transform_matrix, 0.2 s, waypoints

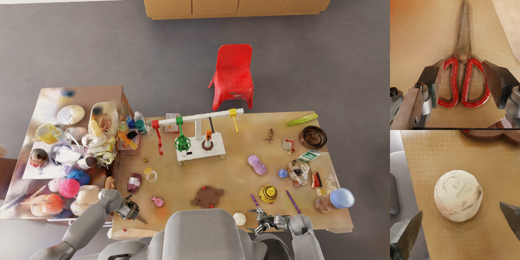R 169 -276 67, 19 69 -70, 96 -26 0, 88. L 227 357 67, -8 -15 -99, -81 58 -2, 44. Camera 32 10 1451, 46 -1 -89, -4 -100 -1
right matrix: 0.188 0.964 0.187 0.169 0.677 -0.265 0.687 -0.276 0.711 -0.002 -0.703 0.067; gripper: 0.088
left matrix: -0.575 -0.814 -0.083 0.227 -0.800 0.581 -0.151 0.357 0.171 -0.020 -0.985 0.067; gripper: 0.044

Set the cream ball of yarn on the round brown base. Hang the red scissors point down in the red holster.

right matrix: 0.193 0.960 0.201 0.170 0.674 -0.278 0.684 -0.276 0.713 0.004 -0.701 0.067
left matrix: -0.586 -0.804 -0.101 0.227 -0.792 0.595 -0.140 0.357 0.173 -0.002 -0.985 0.061
